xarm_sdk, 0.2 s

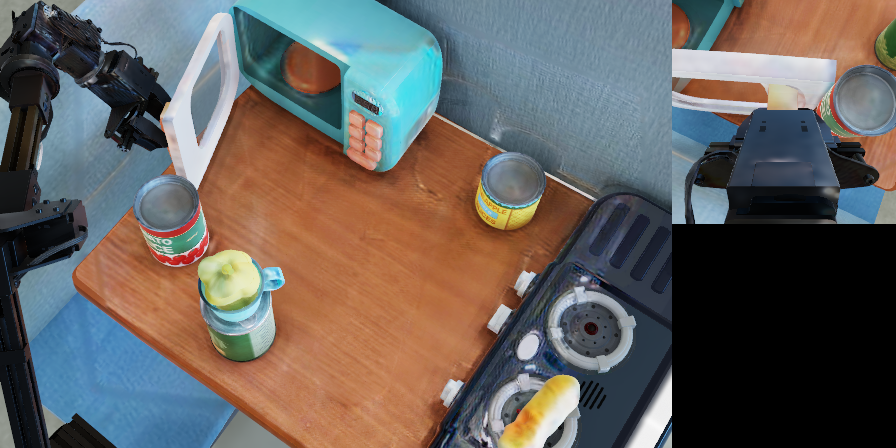R 378 215 99, 20 -53 -82, -93 -37 1, 23. Camera 45 -224 859, 39 26 -88, 55 -84 0
arm.set_servo_cartesian([378.4, 214.9, 98.9, 179.1, -34.7, -67.7])
arm.set_gripper_position(400)

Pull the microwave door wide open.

arm.set_servo_cartesian([378.8, 229.7, 96.4, 179.4, -35.1, -73.2])
arm.set_gripper_position(9)
